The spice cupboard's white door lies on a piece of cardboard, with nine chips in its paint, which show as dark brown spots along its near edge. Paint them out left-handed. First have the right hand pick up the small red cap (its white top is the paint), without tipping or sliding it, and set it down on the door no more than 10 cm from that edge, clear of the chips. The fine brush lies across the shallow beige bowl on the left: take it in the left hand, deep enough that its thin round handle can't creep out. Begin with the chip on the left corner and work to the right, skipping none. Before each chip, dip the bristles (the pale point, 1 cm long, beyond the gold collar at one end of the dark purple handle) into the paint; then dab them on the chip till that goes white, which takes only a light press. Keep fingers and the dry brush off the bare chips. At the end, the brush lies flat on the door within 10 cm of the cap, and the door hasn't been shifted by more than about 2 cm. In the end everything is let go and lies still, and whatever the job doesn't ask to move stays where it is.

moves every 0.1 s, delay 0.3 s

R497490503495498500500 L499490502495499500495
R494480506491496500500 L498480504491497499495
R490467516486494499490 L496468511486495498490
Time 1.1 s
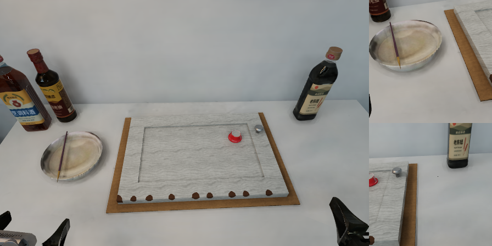C546 R575596295499527596600503500100 L431603290505541591599509490100

R488461524483492498490 L495461518483494497492
R486466532483492498488 L495465524483494497489
R485473535484492497493 L494471528483495497492
R486481532486493498500 L496479525486496497500
R485487533487494498494 L497484528487497497491
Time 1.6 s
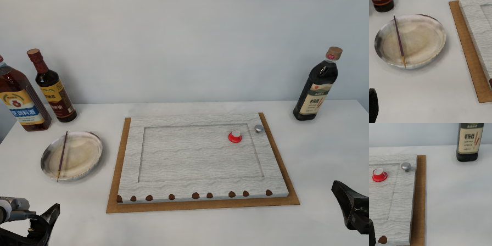C546 R572587300494543590600503506089 L430593294501556583600507494086

R484492536487494498494 L497488531487496497491
R483494538487494498500 L495489533486496497500
R483498539487495497494 L494493535486495498492
R481502538488495497494 L493497537486495498492
R481505537488495497500 L491499537487495498500
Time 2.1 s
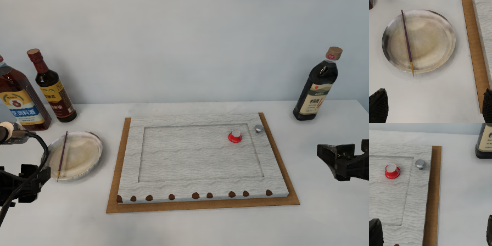C546 R566581314487561578599503514079 L427585305498572569600503499073

R481509537489495497495 L490504538487495498493
R480513536489495496495 L489509539487495497493
R480514535490495496500 L489511538487495497500
R480517533490495496495 L489514536487495498493
R480520532491496496495 L489517535487495498493
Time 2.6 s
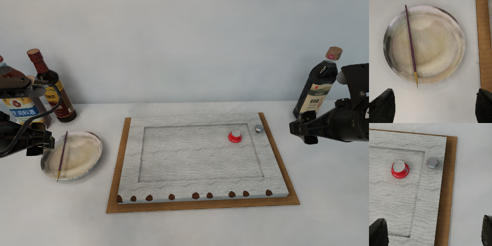C546 R558584330485575564598503520070 L424586321497585552600501505060

R480521530491496496500 L488520533488495498500
R480524528491496496495 L487523531488495498493
R480526527491496496495 L487526530489495498493
R479527525492496497500 L487526528489495498500
R480529522492496497500 L487528525489495498494
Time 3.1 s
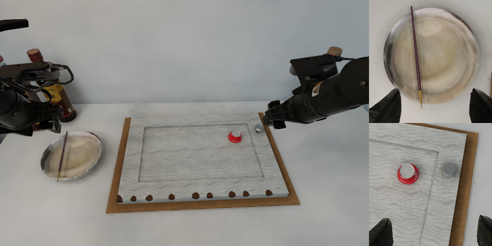C546 R550593343485584551597501526063 L419593336497593536599499511050

R482528519493496497500 L488528521490495498494
R484525516493497497500 L490525517491496499500
R486520513495497497500 L492521514493497499500
R491511509497498498500 L494512509496498500500
R493509507498498498494 L495510507497498500500
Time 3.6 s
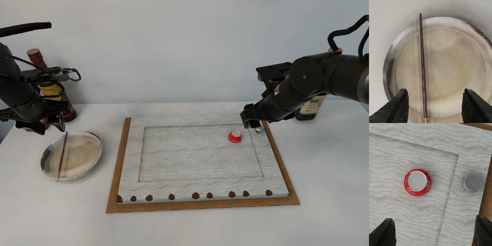C546 R542605352486591540595501530060 L414605347498598521599498517040

R494508506498498498494 L495509506497498500500
R494509506498498498500 L495510506497498499500
R494508505 L495509505497498499500
R495507504498499498500 L496508504497498499500
R495506504 L497506504497498500500
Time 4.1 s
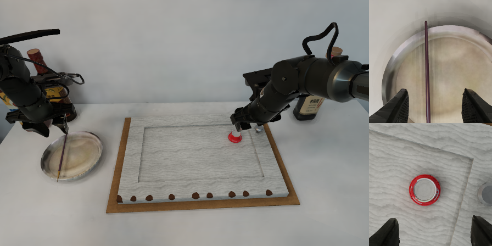C546 R539612355487593535595501532054 L412611351498599515598499519040

R495506504 L497506504497498500500
R496506504499498499500 L498506504
R497503504 L498504502
R498500504 L499502501
R498499502
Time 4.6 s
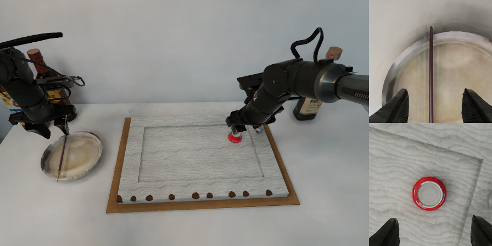C546 R537615356488594532594500533054 L411615352499599511598499521040

R498498501
R498498501
R498499501
hold
hold
hold
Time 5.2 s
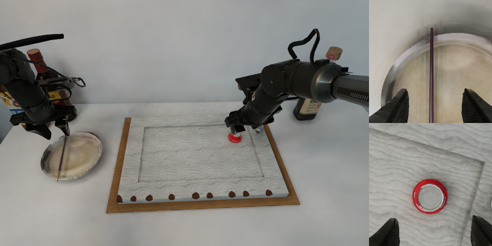C546 R537616357489594532594500534054 L411615353499599510598499521040

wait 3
R498512504
R495524508
R494529511500500500495
R494528513501501501495
R496520513502501501492
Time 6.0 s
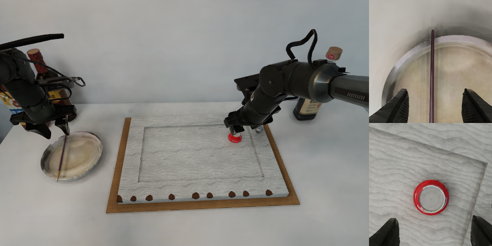C546 R536618357489594531594500534054 L411615353499599511598499522040

R497514512503501501494
R498507509503501501500
R499502507503500501500
R500498505503500501495
R500498505502501501495
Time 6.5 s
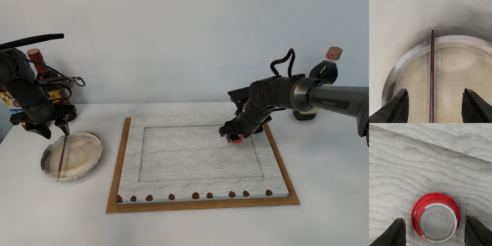C546 R534629360489595529594500535044 L411615353499599511598499522040

R500498504502501501492
R500498504502501501492
R500498503502501500492
R500499501501500500492
R500500500500500500492
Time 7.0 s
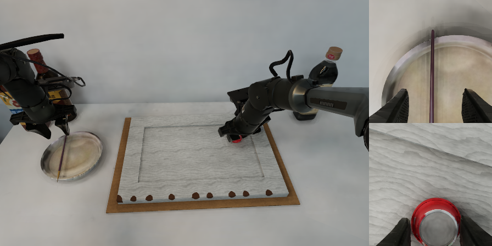C546 R534629361489595530594500535035 L411615353499599511598499522040

R501500500500500500492
R500500500500500500495
R500500500500500500495
R500494500500500500506
R500489500
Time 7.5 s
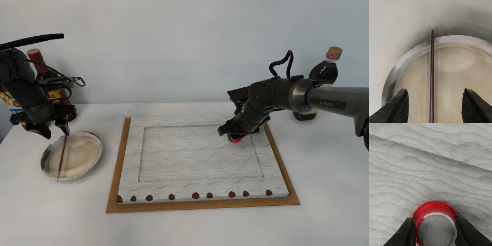C546 R534629361488594531594500534030 L411615353499599511598499522040

R497481497
R494474493
R496478494
R497486496
R500493498
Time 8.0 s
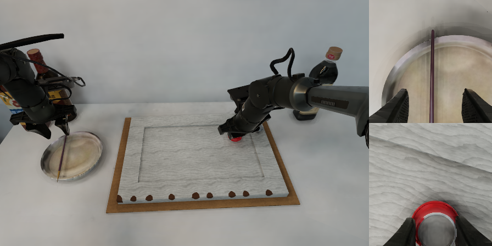C546 R534627361488594532594500534030 L411615353499599511598499522040

R501495498
R501495499
R501495499
R501495499
R501497500
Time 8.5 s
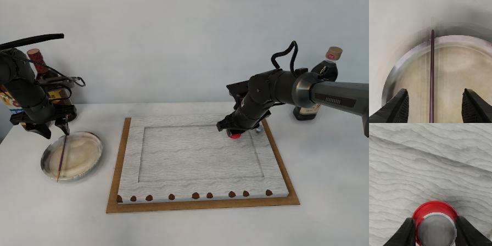C546 R532623360488594532594500534030 L411615353499599511598499522040

hold
hold
hold
hold
R490501491500497500500
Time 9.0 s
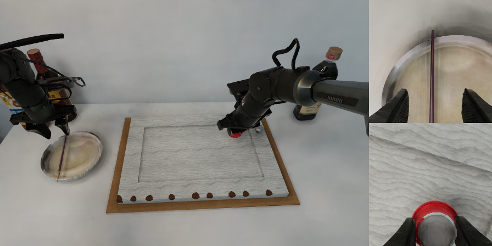C546 R533622360488594532594500534030 L411615353499599511598499522040

R480501482500493500500
R471503473500490500500
R467505470500489500500
R468506471500489500500
R468505472501489500500
R468505472501489500500
R469504472501489500500
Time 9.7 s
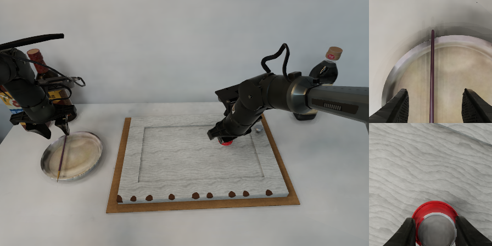C546 R524622352486594530590500543030 L411615353499599511598499522040

R470505473501489501500
R473505475501490501500
R476505478501491501500
R481504483500493500500
R485506487500494500500
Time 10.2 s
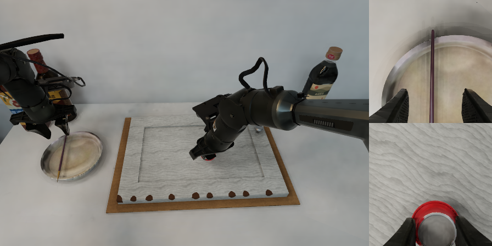C546 R511623340481594527582500557030 L411615353499599511598499522040

R489509489500496500500
R491510491500496500500
R494512493
R496514495
R498516496
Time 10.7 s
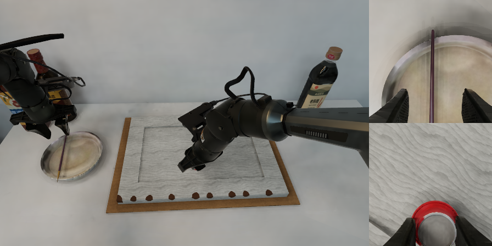C546 R504623334479594526577500563030 L411615353499599511598499522040

R499518497
R499519496
R499516497
R500512497
R500510498
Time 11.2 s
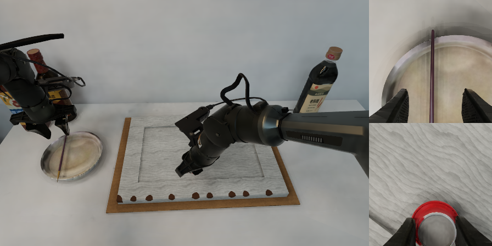C546 R502625333478594526576500565030 L411615353499599511598499522040

R501509498
R501509498
R501509498
R500508498
R500505498
R500502499
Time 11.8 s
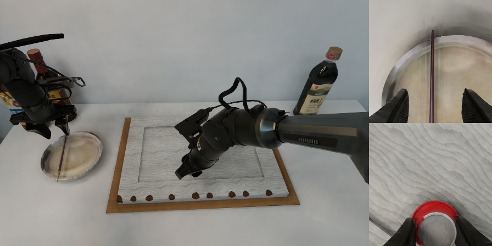C546 R502627333478594526576500565030 L411615353499599511598499522040

hold
hold
hold
R500500500500500500514 L500514495496500499492
R500500500500500500514 L500529490492500498492
R500499500500500500515 L500536491491500498492
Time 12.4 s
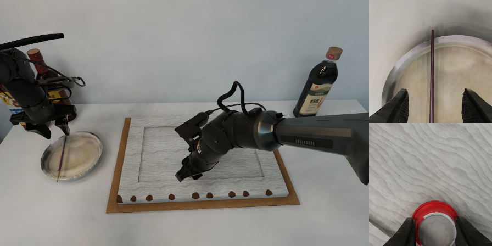C546 R502629332478594525576500565030 L411615353499599511598499522040

R500498500500500500507 L500536493492500499500
R500489500 L500528496495500499494
R500481500 L500521498
R505469497502501501500 L500514500500501500494
R509458495504501503500 L500509500500501500495
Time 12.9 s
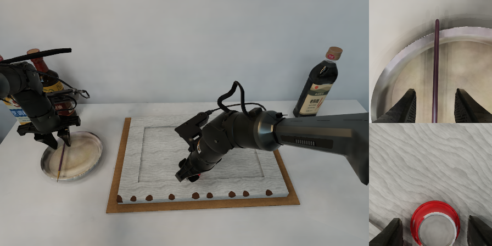C546 R502629332478594525576500565049 L411626350500600501598500522028

R514453492505502505507 L501506500
R519456488504502504507 L501504499
R520460486504502503500 L501503500
R523462485504502504505 L501502500500501500480
R524463484504503504500 L501502500500501500480
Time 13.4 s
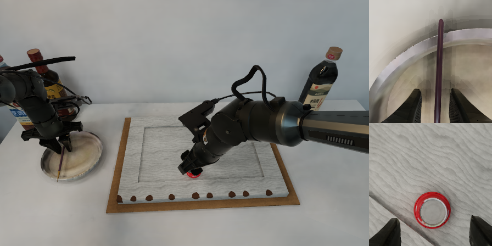C546 R504616330475592530576500565054 L410630350500600500597500522020

R525464485504503504500 L501502500501500500494
R525466483504503504505
R527467481505503504500
R527469479505503504500
R528471478505503504505
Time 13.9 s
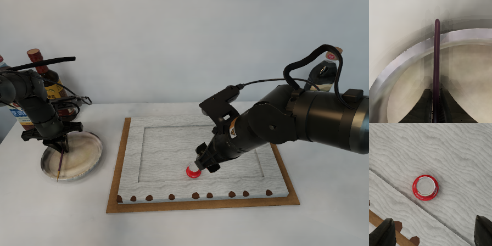C546 R512601325470588537577500563061 L410630350500600500598500522004

R529472477505503504505
R530474476505503504500
R531477474506503504506 L500497500
R531480473506503504505 L500492499
R531482473506503504500 L500488499
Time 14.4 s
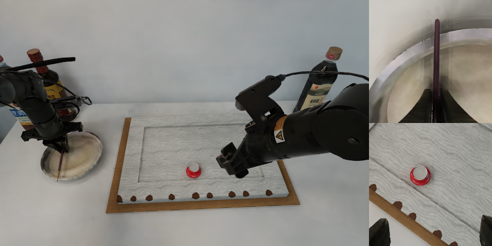C546 R522588316465582545579500561068 L410630350500600500598500522004

R531485471507503505507 L503479499501500500497
R532488469507503505507 L506470498503500500497
R531490470507503505500 L507463498505500501497
R531495469507503505507 L506471498504500500497
R531499468508504505506 L505482498
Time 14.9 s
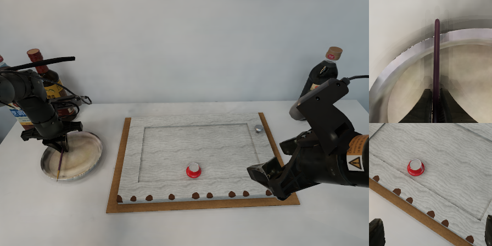C546 R533580304460574554581500559078 L410628350500600501598500522004

R531502468508504505500 L504490497
R529508470509504506508 L504492497
R526511474509503505508 L503491498
R522514477507503504505 L503491498
R517511481506503503500 L503492499
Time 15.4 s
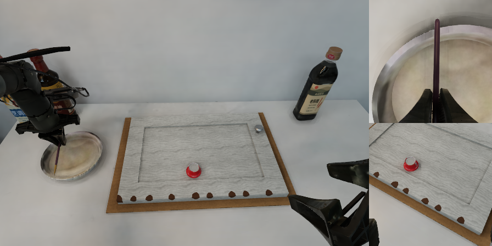C546 R545578291456562565583500555087 L411622350499600506598499522004

R509507485504502502500 L502494501
R505508488503500502506 L501496502
R504509490503500502506 L501497502
R505509491503500503500 L500498501
R506508493503501502500
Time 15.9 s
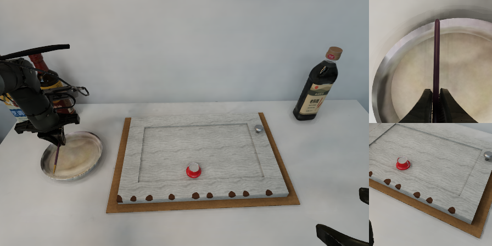C546 R553582284456552573586500552095 L412621350500600505598499522004

R506507494
R505507494502501501500
R505508494502501501500
R504507495
R503505496
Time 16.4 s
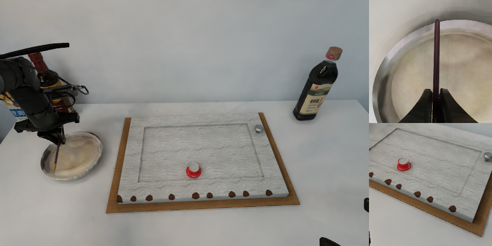C546 R555585281454547576586501551099 L412620350500600505598499522004

R502502498
R502502498
R502501498
R501501498
R501501499
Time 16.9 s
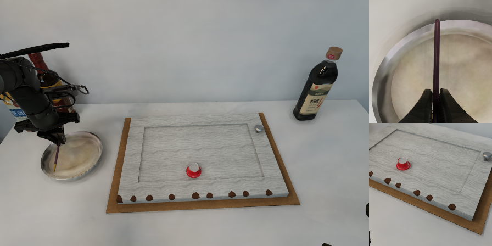C546 R556586280454545577586500551099 L412620350500600505598499522004

hold
hold
hold
L503500502500501501497
L513500508503503503497
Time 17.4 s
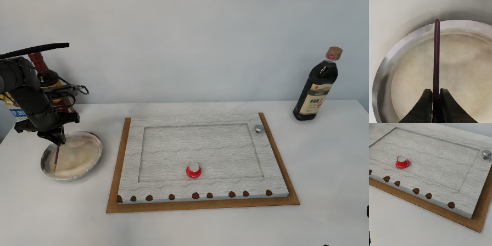C546 R556587280455545577586500551099 L412620350500600505598499522004

L528499516506506506497
L546498524511509508497
L562495530516512509497
L579492531520515508497
L595489528522518506497
L608485521524520503497
L618482511525522499497
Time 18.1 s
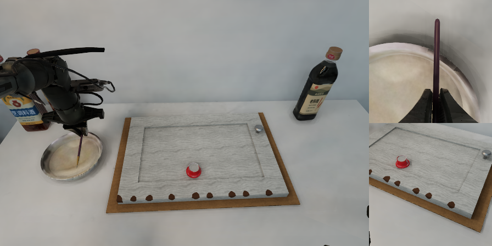C546 R556587280455545577586500551099 L429619358494598518599504511004

L623479499524523495497
L621478486522523492497
L613478476519522490497
L597480471515520490497
L576484472511517491497
